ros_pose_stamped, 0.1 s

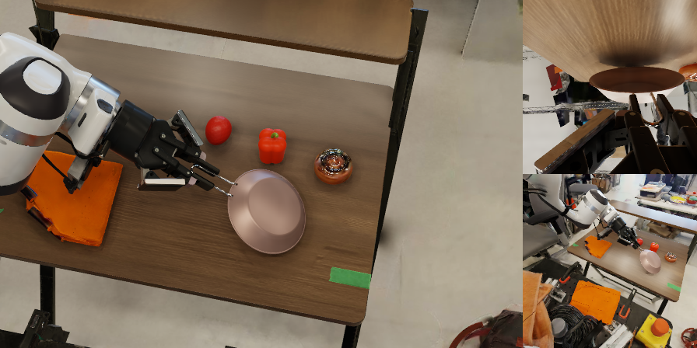R 608 -13 88, -7 -85 -52, 100 -10 2, 22. Camera 98 -214 987, 51 12 -85, 22 -97 0
pose: {position: {x: 0.6081, y: -0.0134, z: 0.0875}, orientation: {x: 0.648, y: 0.582, z: -0.357, w: 0.337}}
gripper: {position: 0.0223}

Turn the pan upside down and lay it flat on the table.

pose: {position: {x: 0.6080, y: 0.0253, z: 0.0448}, orientation: {x: 0.679, y: 0.614, z: -0.301, w: 0.267}}
gripper: {position: 0.0000}
